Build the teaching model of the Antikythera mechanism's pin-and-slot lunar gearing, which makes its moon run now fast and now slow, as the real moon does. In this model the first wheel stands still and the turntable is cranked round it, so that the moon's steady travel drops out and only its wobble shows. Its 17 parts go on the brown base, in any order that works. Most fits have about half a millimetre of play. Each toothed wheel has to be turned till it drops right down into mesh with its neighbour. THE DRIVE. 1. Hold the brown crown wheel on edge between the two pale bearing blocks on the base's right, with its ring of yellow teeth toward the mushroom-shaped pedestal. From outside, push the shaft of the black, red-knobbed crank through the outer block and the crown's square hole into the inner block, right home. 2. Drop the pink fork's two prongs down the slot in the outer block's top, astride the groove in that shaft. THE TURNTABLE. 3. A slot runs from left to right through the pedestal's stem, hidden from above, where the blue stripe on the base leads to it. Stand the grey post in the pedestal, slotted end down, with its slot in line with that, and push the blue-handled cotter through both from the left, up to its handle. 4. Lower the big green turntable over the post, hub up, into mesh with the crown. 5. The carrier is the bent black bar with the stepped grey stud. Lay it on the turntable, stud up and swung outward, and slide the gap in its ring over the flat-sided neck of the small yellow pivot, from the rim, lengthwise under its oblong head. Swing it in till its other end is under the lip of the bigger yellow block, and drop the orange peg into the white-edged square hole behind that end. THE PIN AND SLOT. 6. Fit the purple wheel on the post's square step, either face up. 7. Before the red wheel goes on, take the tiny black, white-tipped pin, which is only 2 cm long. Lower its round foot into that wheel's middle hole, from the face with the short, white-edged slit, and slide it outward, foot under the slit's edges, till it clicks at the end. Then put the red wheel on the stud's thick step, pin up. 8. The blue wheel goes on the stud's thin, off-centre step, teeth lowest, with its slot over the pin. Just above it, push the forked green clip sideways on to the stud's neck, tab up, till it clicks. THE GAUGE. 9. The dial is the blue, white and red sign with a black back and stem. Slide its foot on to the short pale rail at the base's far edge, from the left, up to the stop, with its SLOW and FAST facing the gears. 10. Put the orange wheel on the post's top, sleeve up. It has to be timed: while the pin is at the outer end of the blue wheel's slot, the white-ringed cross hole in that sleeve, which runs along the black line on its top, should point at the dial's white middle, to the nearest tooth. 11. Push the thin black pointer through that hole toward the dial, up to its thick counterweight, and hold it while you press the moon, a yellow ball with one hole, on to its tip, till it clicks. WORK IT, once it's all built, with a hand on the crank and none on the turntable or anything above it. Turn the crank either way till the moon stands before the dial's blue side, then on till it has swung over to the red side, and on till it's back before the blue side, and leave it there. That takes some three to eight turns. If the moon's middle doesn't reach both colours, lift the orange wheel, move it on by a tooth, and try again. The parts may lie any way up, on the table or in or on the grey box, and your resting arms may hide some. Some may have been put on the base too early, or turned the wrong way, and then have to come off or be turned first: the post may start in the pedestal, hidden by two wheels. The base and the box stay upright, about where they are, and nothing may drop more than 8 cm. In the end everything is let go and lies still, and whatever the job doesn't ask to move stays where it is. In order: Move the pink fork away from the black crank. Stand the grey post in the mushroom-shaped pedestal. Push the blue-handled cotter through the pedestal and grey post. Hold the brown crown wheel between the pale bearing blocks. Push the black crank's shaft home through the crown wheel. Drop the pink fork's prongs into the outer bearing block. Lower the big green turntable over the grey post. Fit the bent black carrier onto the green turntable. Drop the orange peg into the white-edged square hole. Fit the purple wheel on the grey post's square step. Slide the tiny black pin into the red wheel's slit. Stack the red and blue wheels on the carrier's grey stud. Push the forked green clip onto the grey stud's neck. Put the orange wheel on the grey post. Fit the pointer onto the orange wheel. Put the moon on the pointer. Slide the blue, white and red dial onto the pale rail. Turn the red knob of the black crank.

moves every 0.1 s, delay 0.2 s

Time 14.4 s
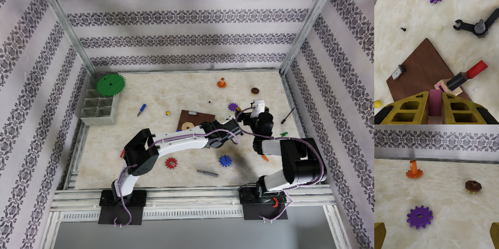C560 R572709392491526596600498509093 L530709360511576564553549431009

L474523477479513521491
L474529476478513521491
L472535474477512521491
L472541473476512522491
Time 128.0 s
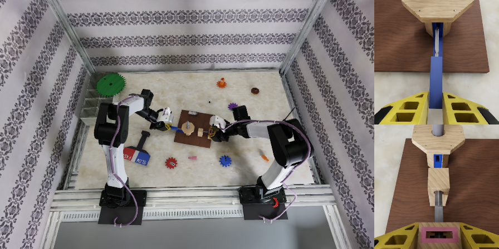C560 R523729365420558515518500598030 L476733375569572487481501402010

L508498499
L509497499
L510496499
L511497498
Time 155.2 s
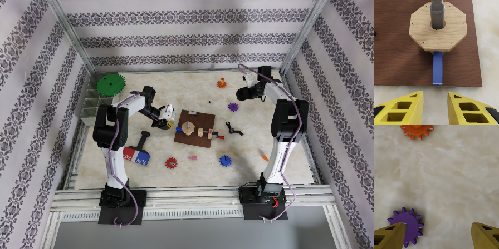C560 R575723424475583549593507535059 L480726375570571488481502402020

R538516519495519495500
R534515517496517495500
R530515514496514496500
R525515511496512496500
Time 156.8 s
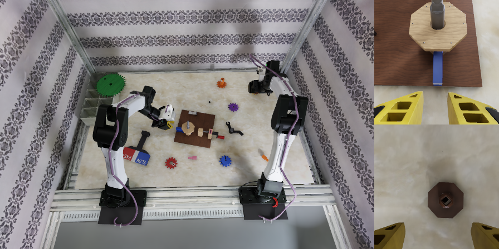C560 R593727434495586551600503505059 L480726375570571488481502402020

R508511504498503497500
R507510503498503498500
R505507501
R503502501
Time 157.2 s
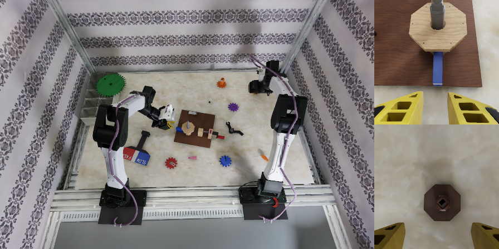C560 R594729435497587549600501503059 L480726375570571488481502402020

R502499501
R500498501
hold
hold
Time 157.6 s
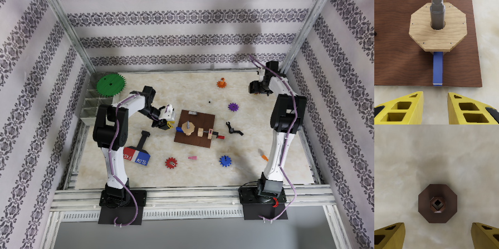C560 R595730435499587549600500502059 L480726375570571488481502402020

hold
R498507506501499500500
R498512510502499500500
R497516514503499500500
R497515514504499500500
R496509515505499500500
R496504515505499499500
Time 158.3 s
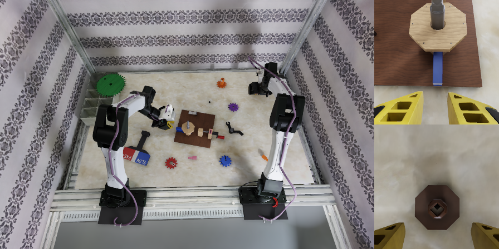C560 R595736435498588547600501502059 L480726375570571488481502402020

R496502515505499499500
R496502513504499499500
R496503512504499500500
R496504511504499500500
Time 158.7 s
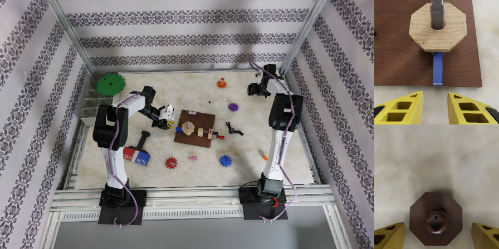C560 R596738437499588548600501502059 L480726375570571488481502402020

R496503511504499500500
R495501510504499500500
R495498510504499500500
R495499508503499500500
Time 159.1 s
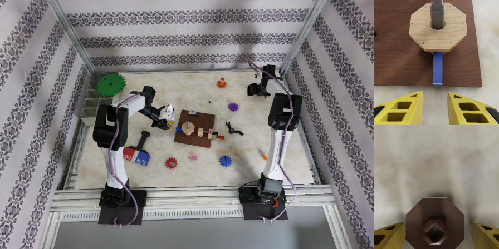C560 R596739438499587549600501501059 L480726375570571488481502402020

R495499508503499500500
R495499507503499500500
R496499506
R496499504
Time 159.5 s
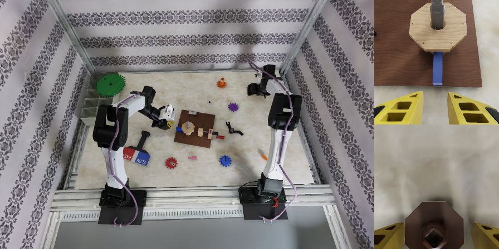C560 R596739439499587550600501501059 L480726375570571488481502402020

R496499503
R496500501
R497500500
R497500500
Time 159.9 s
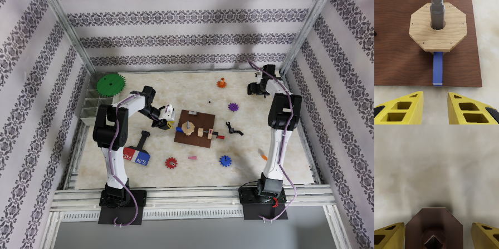C560 R596739440499586551600500501059 L480726375570571488481502402020

hold
hold
hold
hold
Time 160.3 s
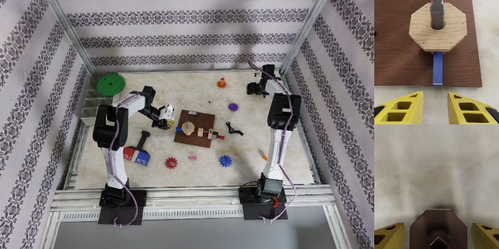C560 R595739441499586551600500502059 L480726375570571488481502402020

R500501498499500500482
R501502497499499500482
R501502497499499500490
R501502497
R501502497499500499489
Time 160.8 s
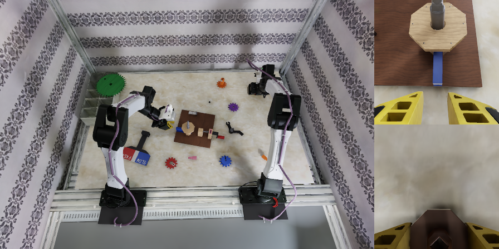C560 R595739441499586551600500502045 L480726375570571488481502402020

R501502497499500499489
R501501497499500499489
R501501498
R500502498
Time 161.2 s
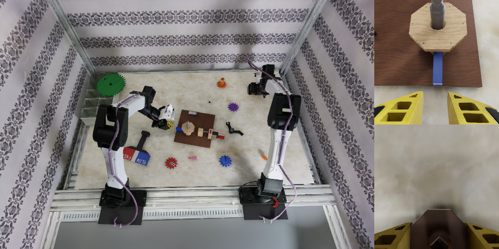C560 R595739440499586551600501502045 L480726375570571488481502402020

R500497497
R500493497
R500485496498500500490
R499476495
R500469497
R500462501501500500490
R501463504503500499490
R500470503503500499490
R500474501
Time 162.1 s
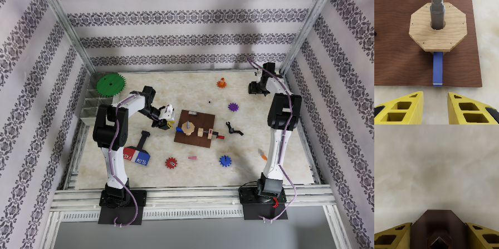C560 R595736440498587549600501502045 L480726375570571488481502402020

R500474502503500499490
R501473503504500499490
R500473504504500499490
R501474504505500499490
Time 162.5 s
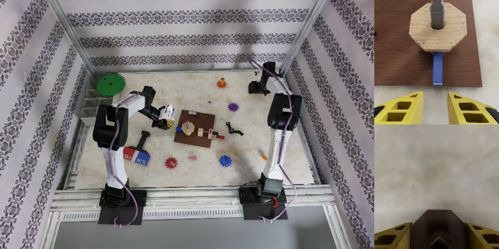C560 R595736439498588547600501502044 L480726375570571488481502402020

R501475504505500499490
R500481503504500499490
R500492502
R500502501
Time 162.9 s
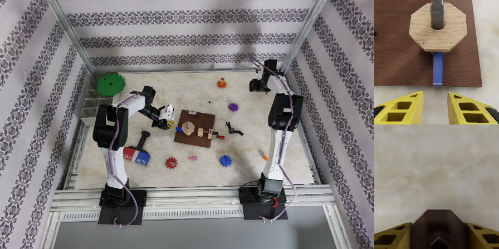C560 R595728440499586552600500502044 L480726375570571488481502402020

R500507499
R500507499
R500507499
R500507499
R500507499
R500507499
R500507499
R500507499
R500506499
R485505502501498506490 L506496513502494501540
R470503505503497512490 L512492526505488501540
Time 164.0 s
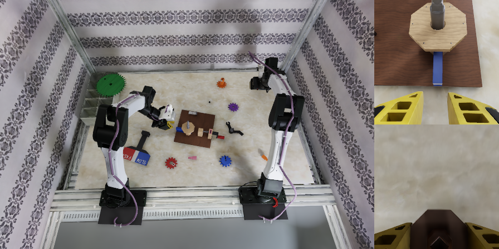C560 R595728440499585552600500502044 L480726375570571488481502402020

R467503505503496513490 L513491528506487502522
R458499505504495516490 L516485534509487501500
R453494505506495517490 L521478536512487500500
R451489505507495518490 L525471540515486499500
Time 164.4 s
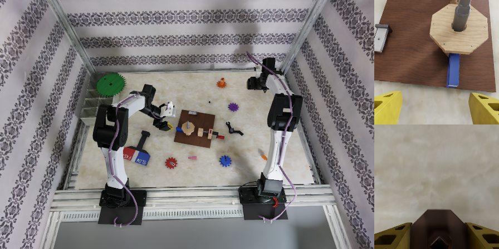C560 R588728441492585553600506505044 L481725380571571496492502400061

R448482504508494519490 L528468544517485497500
R447471506510493519490 L529464546519485495500
R449464506511493520490 L529462547520485493500
R448460504511493520490 L528464545520485491500
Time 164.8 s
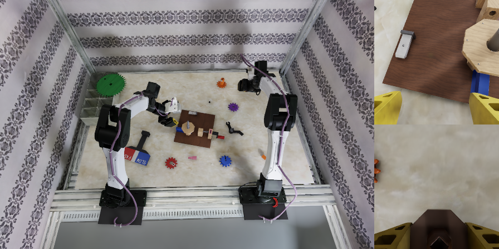C560 R574732440479583552598519510044 L487724388571570508504508400061

R448459502511493520490 L528467542519485489500
R448462499510492520490 L528472539518485489500
R447465497510491521490 L528477535517485488500
R447467495509490521490 L528481532517486486500
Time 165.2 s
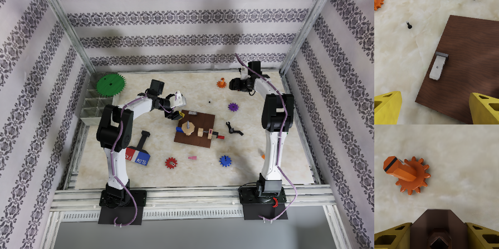C560 R558727439462575554592534518044 L494719398574561526519519404061

R448468493508490521490 L526486530516486486500
R449468491508490521490 L523490525514488486500
R448468488508489521490 L521492522512489487500
R450468487508489521490 L520491518511490487500
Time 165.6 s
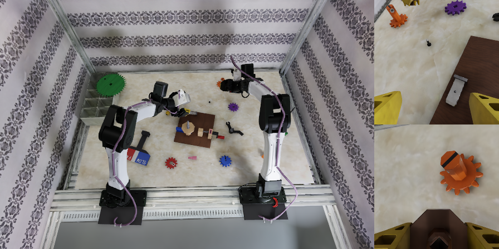C560 R545727436449569552586545525044 L499719403577552537529524407061

R451469485508488521490 L517489515511491489500
R452470482507488520490 L515489512510493491500
R455471481507487520490 L513489510509494492500
R456471477506487520490 L510489510509495494500
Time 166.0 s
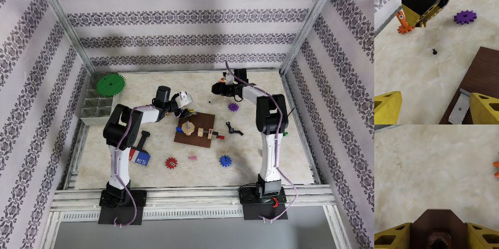C560 R531727431435560547576557532044 L503721404579544543536524410061

R457472474506486520490 L508490509508495496500
R459472473505486519490 L507490509507496497500
R470470481506489515490 L507491508507496498500
R475470483506490514490 L507492507506496498500
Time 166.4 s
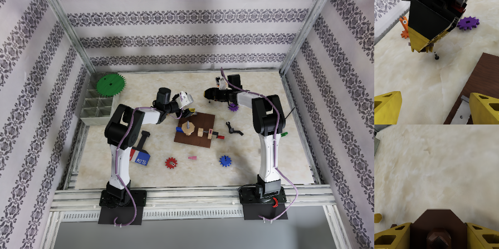C560 R520729422424551539564567538044 L504720405580540545538524411061

R479472483505491513490 L507492507506496498500
R480474481504491512490 L506493506505497498500
R481475481504491511490 L503494505504498499500
R483474483504491510490 L500495504503498499500
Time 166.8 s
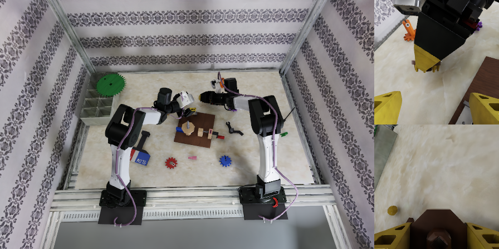C560 R514729418418545535557571541044 L505719406579538548540526412061

R486474486505492509490 L500497503
R489475488505493508490
R490476488504494508490
R490477487503494507490
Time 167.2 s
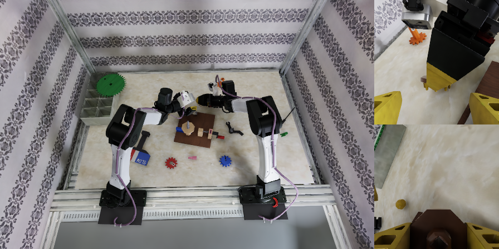C560 R510729414415542531552573543044 L505718407578536551542529414061

R490477487503494507490
R490477488504494507490
R492476490504494507490
R494476493504495506490
